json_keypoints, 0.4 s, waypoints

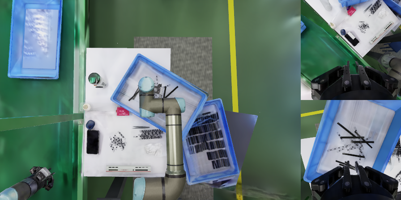R 813 -54 139, -1 0 -100, -98 18 1, 23. L 369 439 348, 0 1 -100, -72 -70 0, 23. Camera 707 -73 1323, 4 0 -100, 0 -100 0
{"right": {"points": [814.5, -53.7, 259.4, 834.2, -57.4, 139.2, 792.4, -49.6, 139.6]}, "left": {"points": [369.4, 438.3, 468.5, 353.7, 424.2, 348.4, 384.5, 454.1, 348.5]}}

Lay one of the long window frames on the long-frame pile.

{"right": {"points": [768.4, -25.5, 216.3, 789.3, -29.4, 96.3, 747.7, -21.1, 96.3]}, "left": {"points": [369.2, 438.6, 469.1, 353.6, 424.6, 349.1, 384.2, 454.4, 349.2]}}
